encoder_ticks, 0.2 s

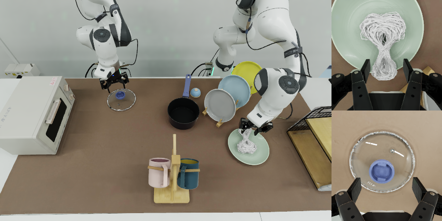R joints 11 -28 9 -156 5 127 -4, 333 -287 108, -2 -2 -100, 36 -93 1, 82. L joints 0 13 -7 -111 0 125 8, 602 386 89, -2 -2 -100, -18 -98 3, 61. Camera 1043 -39 889, -58 2 -81, 2 100 1
2175,1724,2150,272,2101,3487,2004,82,2047,2198,1967,785,2051,3467,2134,61

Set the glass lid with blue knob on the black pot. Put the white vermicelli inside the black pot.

2187,1715,2163,210,2122,3560,2021,83,2044,2187,1968,773,2070,3480,2136,60
